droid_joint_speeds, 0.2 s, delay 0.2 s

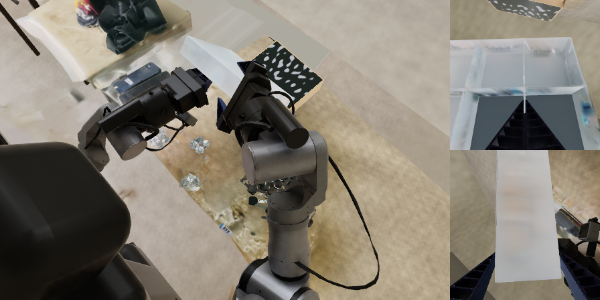R joints -62 -25 17 -102 -64 77 32, 459 93 276, 37 73 -58, -76 -13 -64, 86. L joints 0 1 -6 -129 -4 33 -107, 499 174 207, 99 -8 -11, 5 97 -24, 2. Camera 173 -202 958, 24 26 -94, 74 -67 0

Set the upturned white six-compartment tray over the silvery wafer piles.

[-0.03, 0.00, 0.00, 0.03, -0.02, 0.04, 0.02, 0.70, 0.00, 0.00, 0.00, 0.00, 0.00, 0.00, 0.00, 1.00]
